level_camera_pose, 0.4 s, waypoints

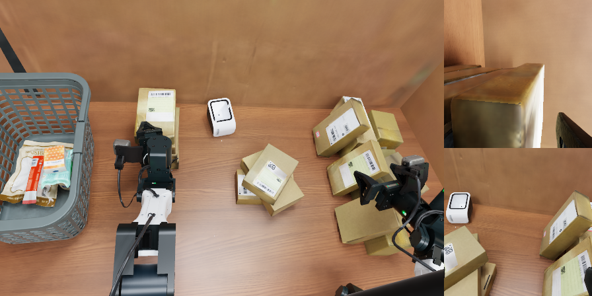R 464 601 343, -25 35 90, 96 0 27, 103. L -123 737 499, -34 29 90, -2 -95 30, 60. Camera 921, 11 84 53, 99 -13 0
R616650336475535590596500527103 L469684375466529590498405530060

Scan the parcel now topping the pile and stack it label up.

R616650336475534591596500527103 L470683377469547583498413549065
